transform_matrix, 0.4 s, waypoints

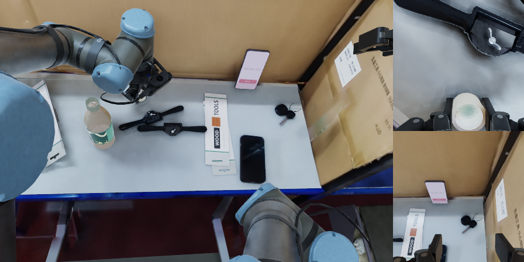R 378 -447 427, 49 1 -87, 0 -100 -1, 63. L 514 16 13, -1 0 -100, -70 71 0, 36. Camera 0 -5 825, 43 -17 -89, -6 -99 16
right matrix: 0.872 0.003 0.489 0.378 -0.001 -1.000 0.009 -0.447 0.489 -0.008 -0.872 0.427; gripper: 0.063
left matrix: -0.710 -0.704 -0.008 0.514 -0.704 0.710 -0.005 0.016 0.009 0.002 -1.000 0.013; gripper: 0.036

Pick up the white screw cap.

right matrix: 0.865 0.018 0.501 0.377 0.015 -1.000 0.010 -0.441 0.501 -0.001 -0.865 0.426
left matrix: -0.711 -0.703 -0.007 0.513 -0.703 0.711 -0.005 0.016 0.008 0.001 -1.000 0.017; gripper: 0.000
